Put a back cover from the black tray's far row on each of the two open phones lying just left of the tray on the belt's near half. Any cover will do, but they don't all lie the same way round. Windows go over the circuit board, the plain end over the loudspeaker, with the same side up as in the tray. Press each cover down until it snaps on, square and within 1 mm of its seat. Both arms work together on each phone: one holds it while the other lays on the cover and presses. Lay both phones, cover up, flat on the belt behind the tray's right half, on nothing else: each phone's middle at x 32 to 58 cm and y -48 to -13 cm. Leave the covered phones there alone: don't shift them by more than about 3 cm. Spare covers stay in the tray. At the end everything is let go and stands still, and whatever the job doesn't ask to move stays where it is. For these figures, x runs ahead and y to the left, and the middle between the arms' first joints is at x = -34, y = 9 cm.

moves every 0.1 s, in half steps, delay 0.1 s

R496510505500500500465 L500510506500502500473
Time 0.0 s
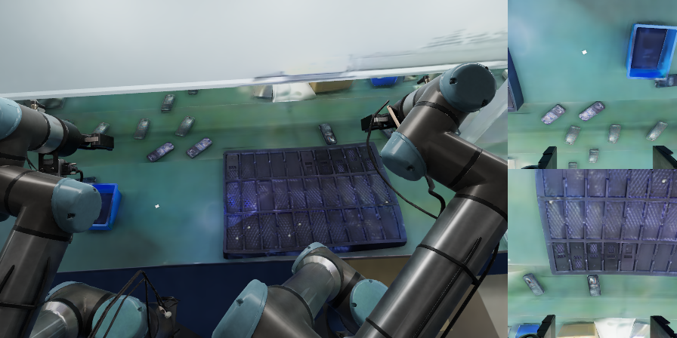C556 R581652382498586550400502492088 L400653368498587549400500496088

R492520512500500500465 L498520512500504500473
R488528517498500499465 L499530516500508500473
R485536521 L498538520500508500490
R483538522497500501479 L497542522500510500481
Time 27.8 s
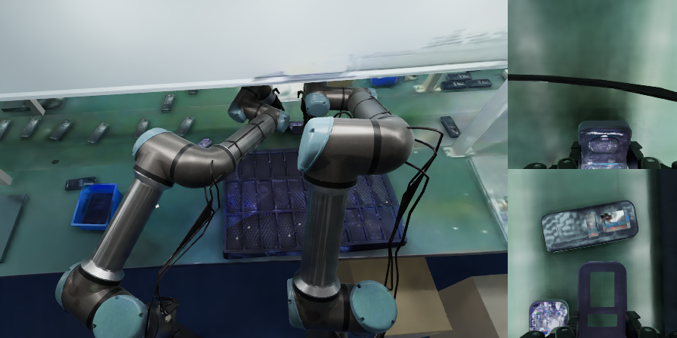C556 R551747461500600500504500400046 L534756476550587502495500600046

L508506502
L506506502
L506506502
L506506502
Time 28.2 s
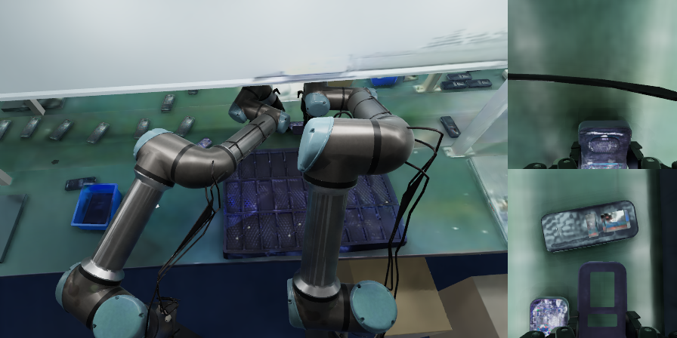C556 R551747461500600500504500400046 L535757476550587502495500600046

L508506502
L506504502
L506504502
L506504500
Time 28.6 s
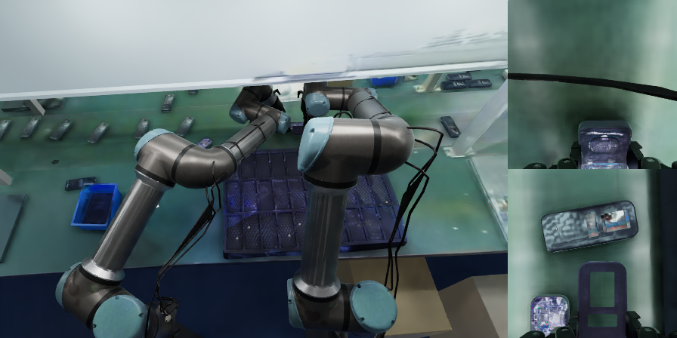C556 R551747461500600500504500400046 L535758476550587502495500600046

L506502502
L506502502
L504502501
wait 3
R499502510 L502500501500502500514
R499504523 L502500501500502500510
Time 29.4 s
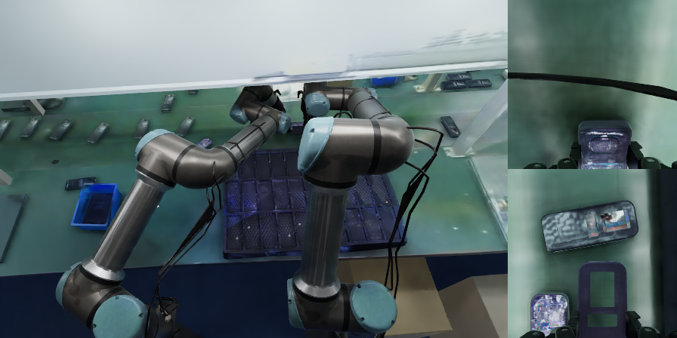C556 R551747461500600500504500400046 L536758476550587503495500600046

R498504535 L503500499500500500510
R496508541 L501500498500500500510
R495510544 L501500498500500500510
R494510546
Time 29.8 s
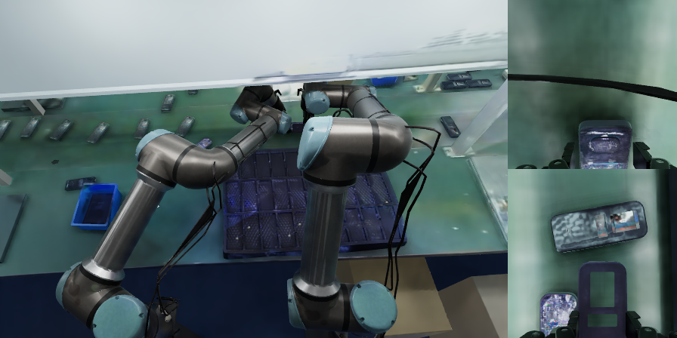C556 R551747465500600500504500400046 L536758476550587502496500600056

R493510548 L496498499500500494500
R493510548 L494498500500500487500
R491510548 L492496500500500481500
R490512547 L489494503501500477500
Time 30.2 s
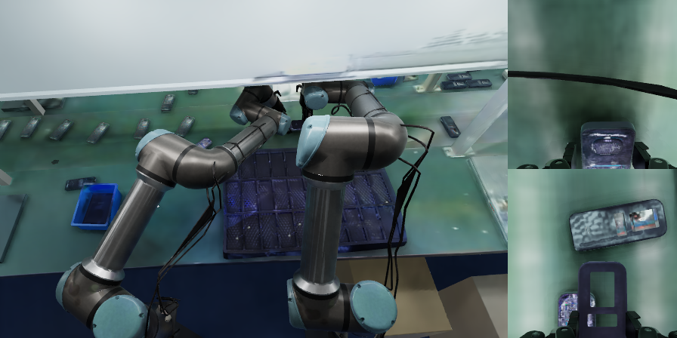C556 R551748470500600500504500400046 L536759476551586502496500600056

R482516538501500498490 L489492503501500475500
R476518530500500494490 L489490503501500475500
R477518520500500494490 L489492503502500480500
R476518511500500492490 L489492503502500480500
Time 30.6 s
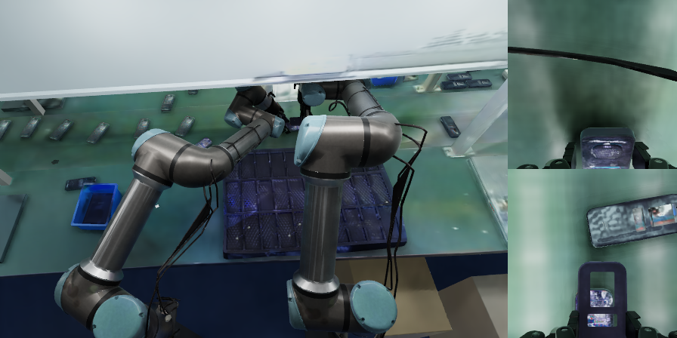C556 R549749475501600500504500400046 L535759476559580502496500600056

R475518505500500492490 L489494501502500482500
R476516503500500492490 L491494501502498482500
R479514502500500492490 L491496501502498482500
R483512501500500494490 L489498501502498482500
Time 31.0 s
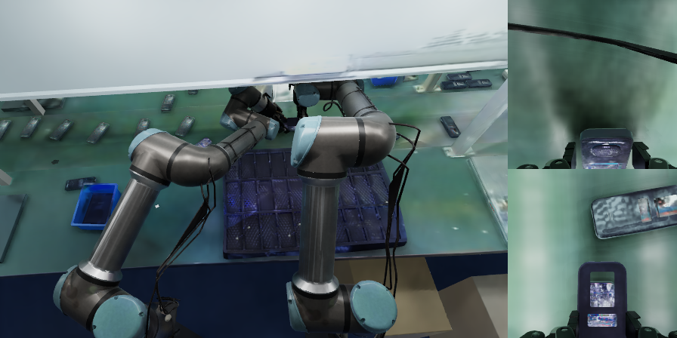C556 R546751476505600500504500400046 L534757476566575503496500600056

R485512500 L491500501500500487500
R487512500499500496490 L493500502500500492500
R487510500 L496500501
R487510500499500496490 L496502501
